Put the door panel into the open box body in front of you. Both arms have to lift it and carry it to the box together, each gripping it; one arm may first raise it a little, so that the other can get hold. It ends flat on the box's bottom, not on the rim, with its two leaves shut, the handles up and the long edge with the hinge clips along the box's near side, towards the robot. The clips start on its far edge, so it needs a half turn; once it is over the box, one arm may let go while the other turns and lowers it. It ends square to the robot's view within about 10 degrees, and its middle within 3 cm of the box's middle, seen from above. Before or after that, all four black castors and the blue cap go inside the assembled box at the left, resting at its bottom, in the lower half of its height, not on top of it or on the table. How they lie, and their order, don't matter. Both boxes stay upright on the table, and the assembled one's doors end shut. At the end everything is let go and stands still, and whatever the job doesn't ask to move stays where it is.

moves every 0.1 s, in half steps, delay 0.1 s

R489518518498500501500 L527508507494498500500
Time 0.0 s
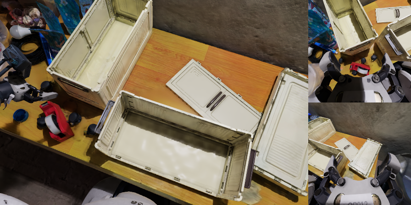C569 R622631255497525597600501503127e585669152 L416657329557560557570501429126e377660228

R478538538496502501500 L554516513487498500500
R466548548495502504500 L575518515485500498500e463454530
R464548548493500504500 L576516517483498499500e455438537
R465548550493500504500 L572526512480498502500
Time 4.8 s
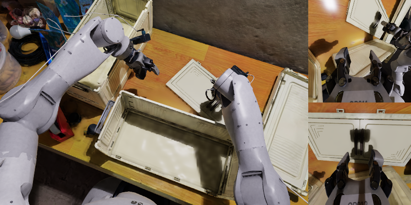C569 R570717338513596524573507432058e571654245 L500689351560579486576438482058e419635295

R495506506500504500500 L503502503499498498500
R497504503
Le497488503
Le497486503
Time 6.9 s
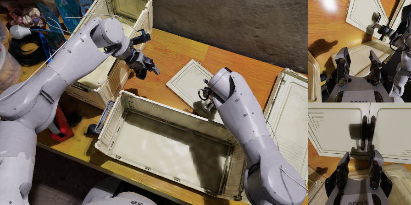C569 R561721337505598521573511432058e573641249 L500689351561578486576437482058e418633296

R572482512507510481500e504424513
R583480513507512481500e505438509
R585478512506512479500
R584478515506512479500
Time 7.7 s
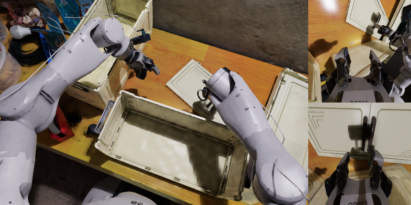C569 R561720338507597521573509433058e572632251 L500689351561578486576437482058e418633296

R552490507505508488500
R531498499502506493500
R516500497
R508500500
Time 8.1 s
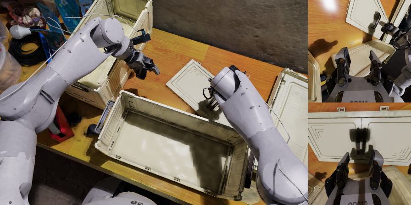C569 R568718339513596523571507430058e573630251 L500689351561578486576437482058e418633296

R506500500
hold
hold
hold
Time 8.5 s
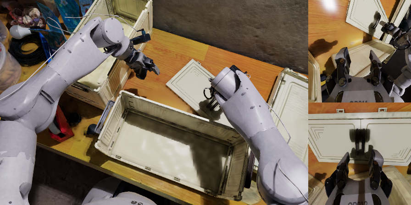C569 R569718339514596523571507430058e573631251 L500689351561578486576437482058e418633296

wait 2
R502522501498500499500
R504544501495500497500
R506556500
R507552502
R506538500
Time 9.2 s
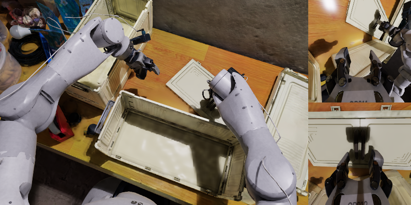C569 R570726340515597522571505430058e567635253 L500689351561578486576437482058e418633296

R502526499
R502512499499500498460
R500506500499500498460
R500502500500500500460
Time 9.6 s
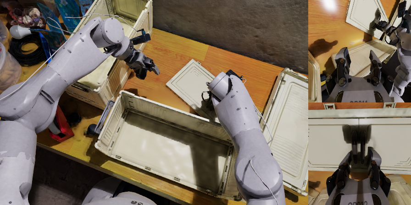C569 R570730340515596521571504430044e563639253 L500689351561578486576437482058e418633296

R500502500500500500460
R500502500500500500460
R499502498500500500460
R494494500501496502490
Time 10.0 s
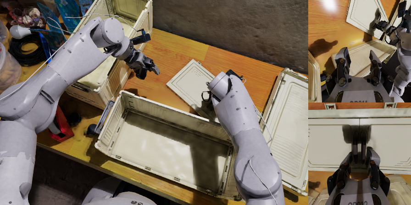C569 R570730340516596521571504430041e563639253 L500689351561578486576437482058e418633296

R490486503503492503490
R479474506506484507490
R469466509509476510490
R467460510510470512490
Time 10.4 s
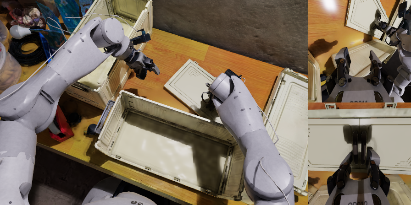C569 R568728340511596525576508436041e569636252 L500689351561578486576437482058e418633296

R469458507510468514490e542458487
R470456505509468516490e538460487
R475458501508468514490
R475460501508470514490
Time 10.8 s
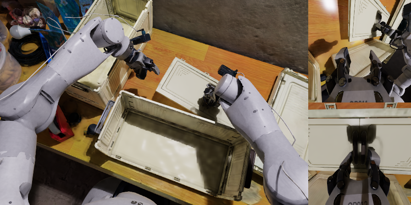C569 R561721341494595531587520456041e577629250 L500689351561578486576437482058e418633296

R475460499509472516490
R477464501507476515490
R482468501504478513490
R489478503502488508490
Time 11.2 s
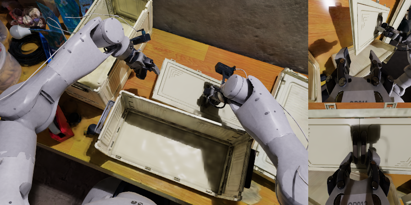C569 R555714340478592532591531474041e582626247 L500689351561578486576437482058e418633296

R502488506
R502492506
R501492504
R501494504
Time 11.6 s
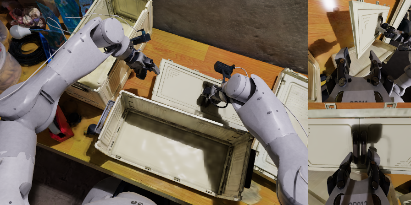C569 R555713340475591532592533477041e582626247 L500689351561578486576437482058e418633296

R499496502
R499498502
hold
L512518498
L524538497
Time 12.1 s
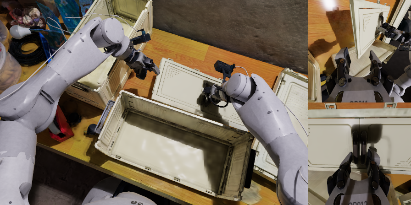C569 R555712340475591532592533477041e582626247 L500690351561578486576437482058e419633296

L529554493501502502500
L527556494
L522544496
L516534497
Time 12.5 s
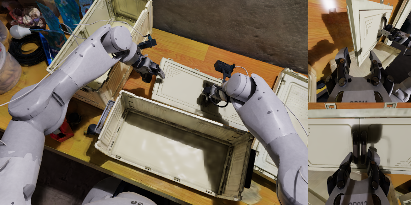C569 R555712340475591532591533477041e582626247 L505697351561578486576438481058e424636296

L508520498498500501460
L501510498498500501460
L498504499500500500460
L499504498500502500473
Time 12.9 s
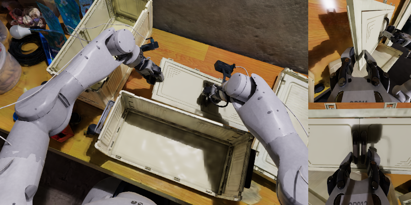C569 R555712340475591532592533477041e582626247 L507701351561578486576438481025e427637295

L501504496500502500477
L501504496498500501477
L501502496498500501477
R497476503 L498478501
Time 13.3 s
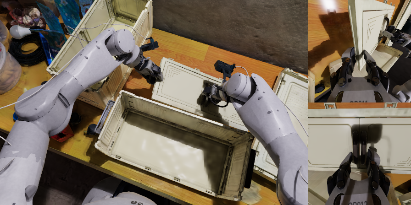C569 R555712340475591532592533477041e582626247 L507701351561578486576438481023e427637295

R493450506 L495454504
R489416514501500498490 L491422511
R486398515 L487406512501502498490
R483390511502500493490 L482404510500502494490
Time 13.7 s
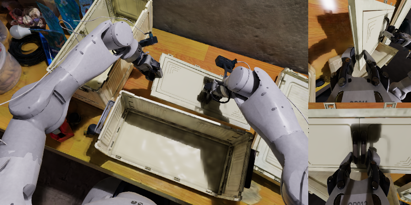C569 R554702341476592531592532477041e582620247 L506691351561578485576437482023e425633296

R483390507502500491490 L481410506499500490490
R479392498500498485490 L477422494497500484490
R476392490499498482490 L475430487496500480490
R478422484499498484490 L477456480497500484490
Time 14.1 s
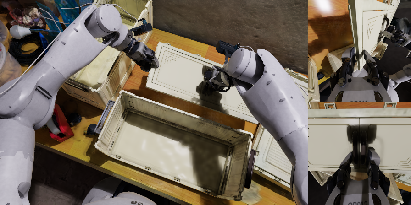C569 R550681341483594530594525476041e580608247 L502674352567572484570431483023e417629297

R483452484498498488490 L484476480499500490490
R487472485498498492490 L490490482498500494490e467492493
R491478490500500494490 L492490488500500494490e474488495
R491482490 L493492490
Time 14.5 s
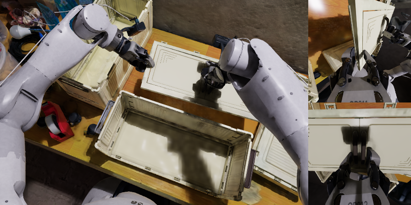C569 R547672338490595529596517476041e578600246 L499669348573567483565425485023e409629295

R491484492501500496490 L495494491501502498490
R494486495 L498496492499502496490
R494488495 L498498494
R494490495499498498490 L498496492
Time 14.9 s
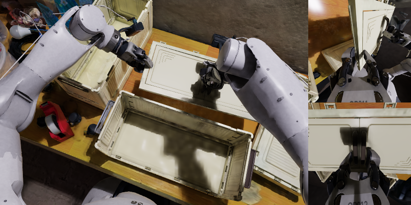C569 R546670336493595529596515476041e578598245 L498668347574565483563424484023e406628294

R494488495 L496496493499500498490
R494488495499498496490 L496496493
R495492497 L499498496e489488499
R498496501 Le494486500
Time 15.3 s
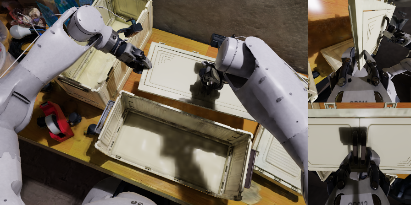C569 R546668335494596528596513477041e578597245 L497667346575564483562423485023e405628293

hold
hold
hold
hold
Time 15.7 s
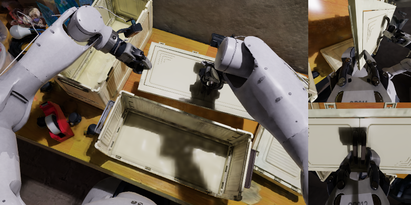C569 R546668335494596528596512477041e577596245 L497667345575564483562423485023e404627293

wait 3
R489488484499500498490 L493494483501500496490
R480476468500500494490 L484490467500500492490
R471474450 L474488447498500492490
R467478439501500496490 L471490438
R472486450 L476494449499500496490
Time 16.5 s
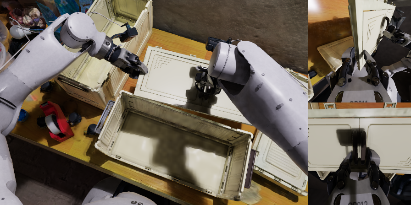C569 R542665328498596528597509476041e579592241 L493666338577561483559421485023e395627289

R472490450 L476496447
R468494441e510470472 L473498437
R473494452e503468476 L478498446
R477496451 L480500446
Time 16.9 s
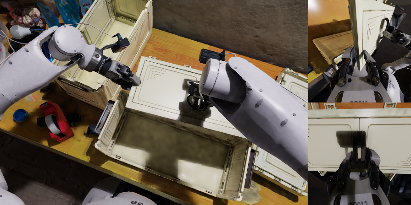C569 R536664317499596528597508475041e583588237 L487665328578560483559420485023e385626282

R470500442 L473502437
R472500450 L475502445
R473500452e498472480 L476502447
R472500450e494466479 L476504447
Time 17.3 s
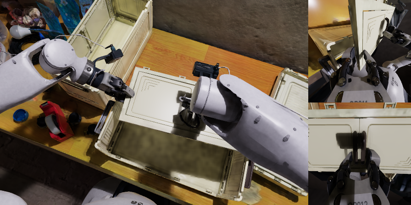C569 R532664308499596527597508476041e585586233 L483665318578560483559420485023e378624276

R477500452 L478504446e468488462
R486500473 L488502466
R485500479 L490502474
R485500477e484472488 L488502474
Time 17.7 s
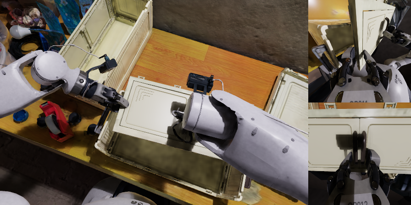C569 R527664299499596528597508476041e584582230 L478666309578560483559420485023e371621269

R487500477e481466485 L490502474
R491498484 L491500478
R490498488 L492502481
R491500490e481476491 L493502485
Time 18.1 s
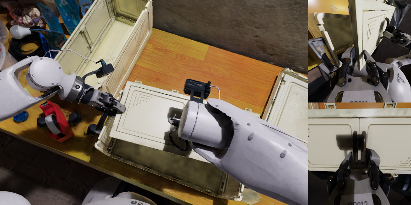C569 R525665295499596528597508476041e582578228 L476666306578560483559420485023e369618266

R493500490e473468487 L496502487
R496498493 L498500488
R494498493500498500490 L497500489
R491500492e476474489 L497502489
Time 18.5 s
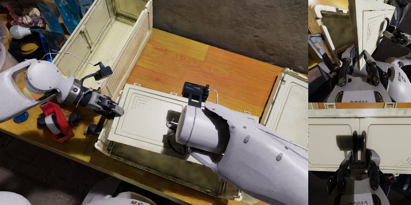C569 R524665292499596528597508476041e579573226 L475666303578560483559420485023e368616264

R494498493e469468486 L497502489
R498496499 L500500494
hold
hold
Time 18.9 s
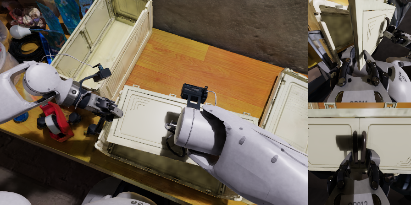C569 R524665291499596527597508476041e575569224 L474667302578560483558420485023e367615263

hold
L499500498499500498534
L499500498499500498534
Re471476488 L498498499498500499529
Re462470484 L493496504500498500509
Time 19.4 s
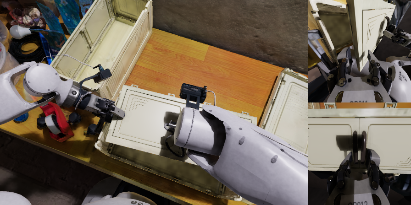C569 R522665291498596527597509477041e575569224 L475667301578560482558420485051e367615262

R511500503 L479486506
R504502501 L469474507
R499500504502492499490e470480490 L454462514
R498498509502486499490e465476488 L444456521
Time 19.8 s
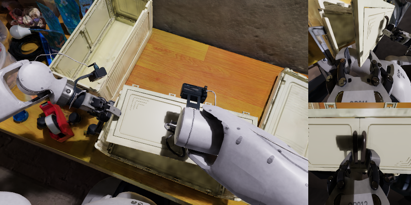C569 R523665292498596528597508478041e571566223 L470664302578560482558420486056e366613260

R505496509501488498490 L452462521
R502496512504484499490 L454494528503500503500
R496496514506476498490 L450520536504502505500
R497498511504476499490 L452526535504500505500
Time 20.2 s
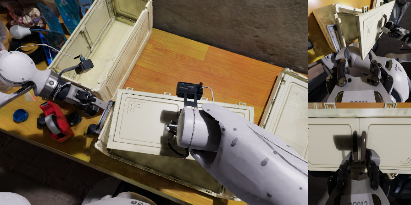C569 R522664294496595530599507491041e568564222 L461660306577561483559421484056e364609257

R497498509504476499490 L451530531502498508500
R497498509506474500490 L445532531502500508500
R498500507504478499490 L452528527
R501504502503476497490 L450528528501500504500
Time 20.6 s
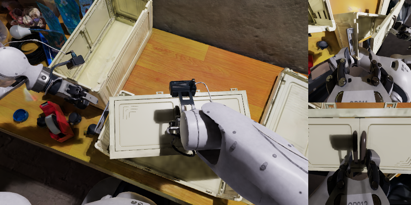C569 R521664296491594532599507509041e569564221 L451666313574565484563424482056e364610257

R499504502506472498490 L444532529504500505500
R500504500504478499490 L451526525504498505500
R501504498503478497490 L451526523502498506500
R499504498505470496490 L443530525502500506500
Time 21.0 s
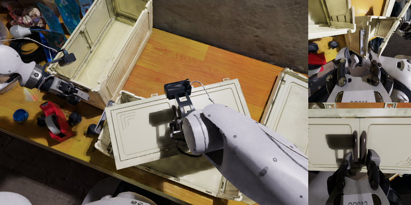C569 R521664297486593535596504527041e570564221 L441672318572568486565427480056e365611258

R501504496503478497490 L454526520
R503504497503478495490 L454524520502500506507
R501504498505470494490 L445528525505500509507
R503504495501478498490 L456522520504500505505
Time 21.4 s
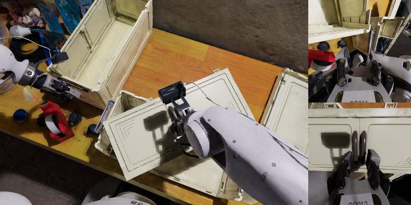C569 R520665297483592536589500545041e571565221 L432677323569571488568430478059e365612259

R503506495501478498490 L455522518502500506509
R503506497505468494490 L446530522505500509508
R503506495503480495490 L460520518504500507505
R502506493501480496490 L460520518505500509508
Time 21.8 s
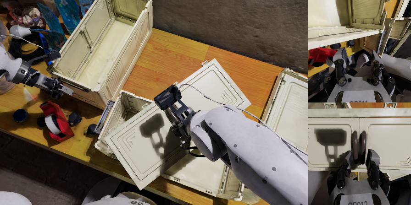C569 R520665298478591536579495561041e572565221 L423682327565575490571434475069e366614260

R503506495502468493490e506504500 L449528524505500511507
R503506497502464493490e509506502 L442532528508500512510
R504504499502464493490 L443532525508500514507
R503504497502464493490 L445532525508500514510
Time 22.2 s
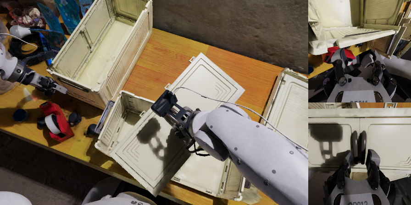C569 R520666297475591533563489577041e574566221 L413688331559581493577442472080e367615262

R504504499502464493490 L448532528510498514506
R504502499502464493490 L452532527510498514500
R504502499502464491490 L453530525510500514500
R503502497502464491490 L455532524508500514500
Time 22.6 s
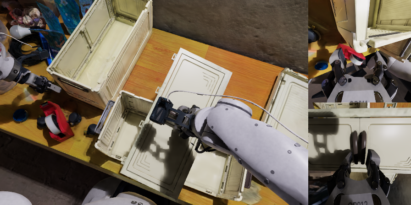C569 R520667298471591529539484590041e575568222 L403695337550587499582453468087e367617263

R501502498500464494490 L457532523508500514500
R497500497500464494490 L461530522510500512500
R497500497502464493490 L461528522510500512500
R494502493502464493490 L462528520508498514500
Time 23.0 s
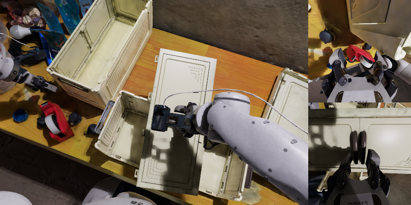C569 R520667298468592524513479597041e576570224 L394701341541591504586463465087e368619264

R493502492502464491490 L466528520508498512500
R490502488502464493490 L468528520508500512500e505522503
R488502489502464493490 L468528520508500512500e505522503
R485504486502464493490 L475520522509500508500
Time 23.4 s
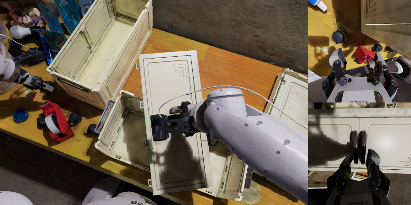C569 R518667298467592520485474596041e578573227 L387707345531595509589475463087e369622265

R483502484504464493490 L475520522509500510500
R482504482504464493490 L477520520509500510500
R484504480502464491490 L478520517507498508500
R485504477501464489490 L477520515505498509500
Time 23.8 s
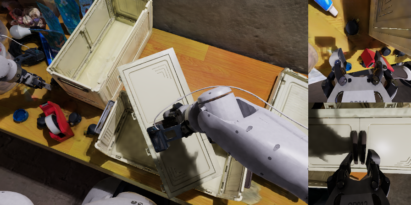C569 R514668296466593516459470586041e579576229 L383712349524596515591483461087e370624266

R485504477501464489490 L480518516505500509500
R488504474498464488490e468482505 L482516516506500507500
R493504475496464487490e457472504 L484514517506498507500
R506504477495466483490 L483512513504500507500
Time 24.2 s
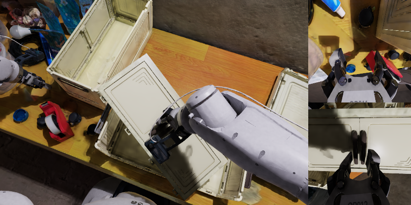C569 R510668293467594509436471571041e577577232 L379716352518597519591490461087e372626267

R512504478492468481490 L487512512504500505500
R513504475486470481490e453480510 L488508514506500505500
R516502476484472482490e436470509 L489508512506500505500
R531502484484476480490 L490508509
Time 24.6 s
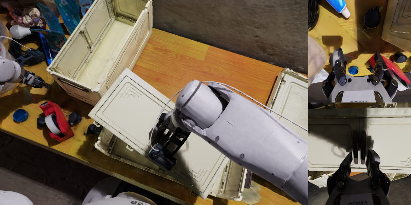C569 R510669288476597496417481553041e571575234 L377718354514597521592496460087e373628268

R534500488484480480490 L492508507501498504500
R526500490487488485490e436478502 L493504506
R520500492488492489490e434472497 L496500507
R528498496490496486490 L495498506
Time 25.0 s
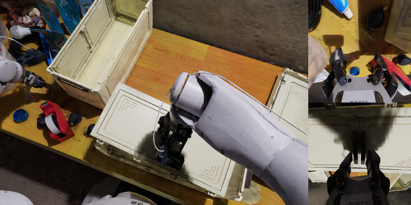C569 R513669285485597483408492539041e561572236 L376720355512597522592498461087e373629269

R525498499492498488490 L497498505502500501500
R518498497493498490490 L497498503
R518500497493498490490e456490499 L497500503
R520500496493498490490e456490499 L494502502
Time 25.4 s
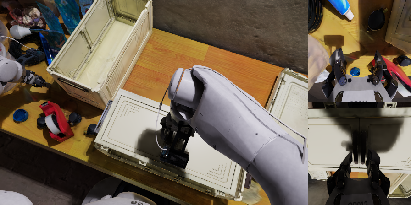C569 R516669284491597477406499534041e555571236 L375720356511597523592499461087e374629269

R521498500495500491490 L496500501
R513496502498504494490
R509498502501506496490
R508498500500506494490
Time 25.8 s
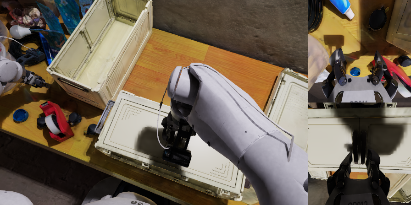C569 R518669284493596474405502531041e551571237 L375720356511597523592499461087e374629269

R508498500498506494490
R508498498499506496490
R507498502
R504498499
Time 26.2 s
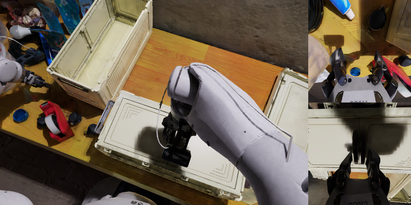C569 R518669284494596474406503533041e551570237 L375720356511597523592499461087e374629269

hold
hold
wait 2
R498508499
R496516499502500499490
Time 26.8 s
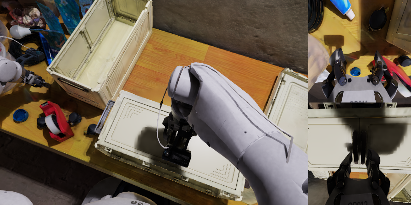C569 R519669284494597474406503534041e551570236 L375720356511597523592499461087e374629269

R496528499
R497532497
R497542497
R499548498
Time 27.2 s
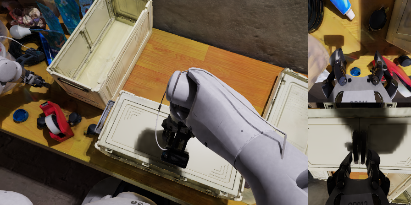C569 R518673284495597476406503534041e551571238 L375720356511597523592499461087e374629269

R499562498
R499572498e494534529
R499564496e493530525
R501564498
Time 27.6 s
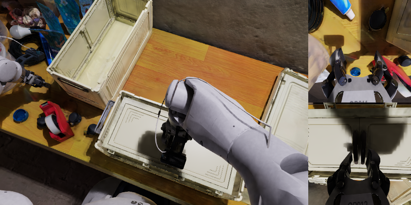C569 R518686284494597476406503534041e551578243 L375720356511597523592499461087e374629269

R501570502
R500576500
R500550500
R498550499
